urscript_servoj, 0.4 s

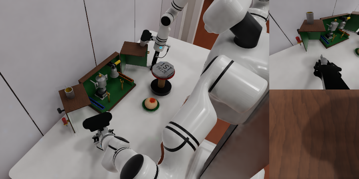R joints 80 88 -35 60 -15 16 -15, 392 -243 15, 16 5 -99, 31 -95 0, 34. L joints -11 -63 -32 -88 71 -4 47, 353 287 57, 54 -35 -76, -55 -84 0, 32. Camera 6 583 849, 34 -56 -76, -85 -53 0
servoj([1.3983, 1.5327, -0.6131, 1.0537, -0.2631, 0.2744, -0.2590]) # right
rq_move(116) # right
servoj([-0.2005, -1.0973, -0.5609, -1.5315, 1.2374, -0.0738, 0.8167]) # left
rq_move(125) # left

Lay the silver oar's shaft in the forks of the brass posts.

servoj([1.3951, 1.5282, -0.6095, 1.0477, -0.2635, 0.2823, -0.2626]) # right
rq_move(191) # right
rq_move(156) # left
